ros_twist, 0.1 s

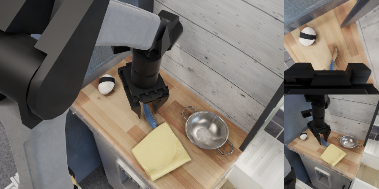R 297 57 20, 4 15 -99, 91 -42 -3, 37. Camera 40 -184 598, 41 41 -82, 71 -71 0

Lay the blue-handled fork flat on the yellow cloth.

twist: {linear: {x: 0.004, y: 0.002, z: -0.002}, angular: {x: 0.00, y: 0.00, z: 0.00}}
gripper: {position: 0.038}
